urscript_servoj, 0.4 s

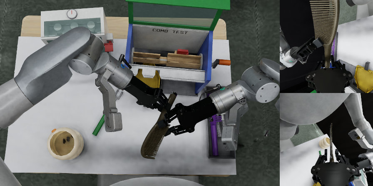R joints 76 59 -98 -106 34 -50 46, 250 -27 293, -41 88 -24, 55 44 71, 25. L joints -76 41 87 -93 -13 -54 -51, 308 -24 263, -40 -74 -53, -6 60 -80, 18. Camera 176 40 1036, 22 0 -98, 1 -100 0
servoj([1.3332, 1.0312, -1.7030, -1.8587, 0.5898, -0.8714, 0.8021]) # right
rq_move(162) # right
servoj([-1.3348, 0.7106, 1.5120, -1.6309, -0.2201, -0.9351, -0.8916]) # left
rq_move(190) # left

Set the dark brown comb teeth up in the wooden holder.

servoj([1.3057, 1.0219, -1.6765, -1.8664, 0.5741, -0.8579, 0.7901]) # right
rq_move(255) # right
servoj([-1.3346, 0.7106, 1.5123, -1.6310, -0.2201, -0.9346, -0.8902]) # left
rq_move(255) # left
